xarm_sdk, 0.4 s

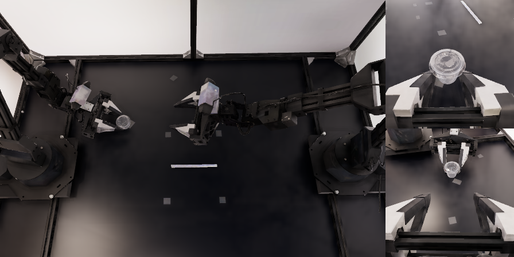R 106 51 157, 18 91 -37, 98 -20 0, 60. L 141 232 36, -26 -90 -35, -96 28 0, 32. Camera -246 9 881, 40 -1 -92, -2 -100 0
right.set_servo_cartesian([106.4, 50.9, 157.4, -179.2, -68.1, 78.0])
right.set_gripper_position(850)
left.set_servo_cartesian([141.4, 232.4, 36.3, 179.2, -69.3, -105.4])
left.set_gripper_position(454)

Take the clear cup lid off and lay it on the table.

right.set_servo_cartesian([112.1, 68.8, 149.3, -178.6, -67.1, 77.3])
left.set_servo_cartesian([126.6, 157.6, 100.2, 179.8, -69.9, -102.4])
left.set_gripper_position(307)
